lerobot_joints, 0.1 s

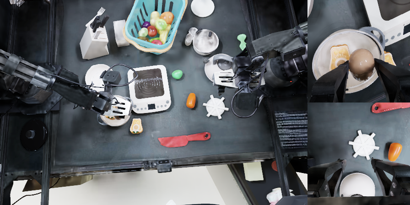R joints 9 -19 45 16 59 -83, -91 -240 105, -25 3 -97, 10 100 1, 50. L joints -23 1 38 10 41 -105, -118 148 55, 3 -22 -97, -28 -94 20, 39. Camera -266 26 828, 22 -1 -98, -7 -100 -1
{"right_j1.pos": 9.3, "right_j2.pos": -19.3, "right_j3.pos": 45.1, "right_j4.pos": 16.3, "right_j5.pos": 59.5, "right_j6.pos": -82.6, "right_grip.pos": 81, "left_j1.pos": -23.0, "left_j2.pos": 0.8, "left_j3.pos": 37.5, "left_j4.pos": 9.9, "left_j5.pos": 40.7, "left_j6.pos": -105.0, "left_grip.pos": 63}

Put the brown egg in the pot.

{"right_j1.pos": 9.3, "right_j2.pos": -19.3, "right_j3.pos": 45.1, "right_j4.pos": 16.3, "right_j5.pos": 59.5, "right_j6.pos": -82.6, "right_grip.pos": 79, "left_j1.pos": -22.3, "left_j2.pos": 0.9, "left_j3.pos": 37.7, "left_j4.pos": 10.0, "left_j5.pos": 40.5, "left_j6.pos": -105.4, "left_grip.pos": 46}
